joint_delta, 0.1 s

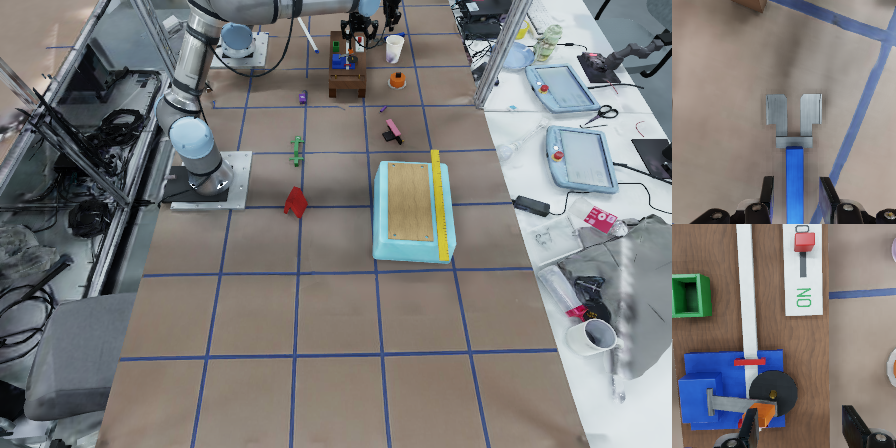R joints 125 -55 68 -104 -91 -54, 526 151 162, 0 0 -100, 100 -3 0, 60. L joints -73 -124 -86 -60 90 177, 685 442 65, -1 0 -100, -34 94 0, 34. Camera 434 -1117 997, 0 49 -87, 100 -1 -1

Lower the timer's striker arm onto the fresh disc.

R496514496491500497499 L500500500500500500501
